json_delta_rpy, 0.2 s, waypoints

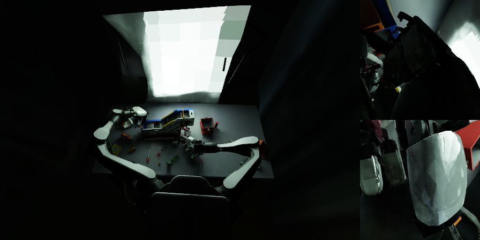R 394 23 62, 87 46 -19, 7 27 96, 0, tips 31 83 69, 33 58 72, 27 73 8, 43 70 -3, 56 69 -17. L 439 338 103, -37 -38 -84, 88 -42 -20, 0, tips 28 -81 75, 28 -54 76, 22 -72 16, 38 -71 6, 54 -70 -5. Camera -198 31 1221, 54 4 -84, 9 -100 2

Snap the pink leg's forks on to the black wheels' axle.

{"right": {"position": {"x": 14.5, "y": 2.9, "z": 1.8}, "rotation": {"roll": 0.3, "pitch": -0.2, "yaw": -0.3}}, "left": {"position": {"x": -1.4, "y": -1.1, "z": -2.0}, "rotation": {"roll": 0.3, "pitch": 0.4, "yaw": -0.5}, "thumb": {"thumb_x": -0.1, "thumb_y": -0.6, "thumb_z": 0.2}, "index": {"index_x": 0.0, "index_y": -0.4, "index_z": -0.2}}}
